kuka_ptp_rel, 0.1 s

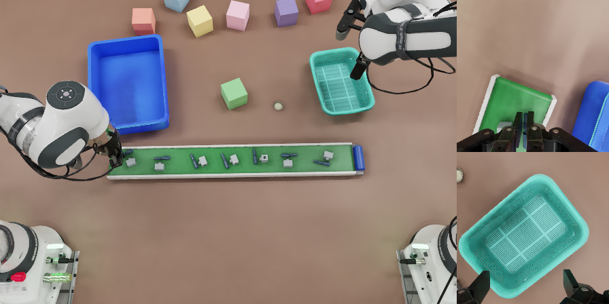R joints 23 7 -3 -133 0 142 -41, 491 -349 139, 0 0 -100, 87 -49 0, 86. L joints -46 -3 8 -168 2 165 -152, 265 323 51, 1 -1 -100, 93 37 0, 8. Camera -86 0 1038, 34 2 -94, 0 -100 -2

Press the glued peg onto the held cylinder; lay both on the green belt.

R: GRIP(85.9)
L: PTP_REL {A1 0.02, A2 -0.06, A3 -0.03, A4 0.00, A5 -0.36, A6 -0.08, A7 0.29}
L: GRIP(22.6)
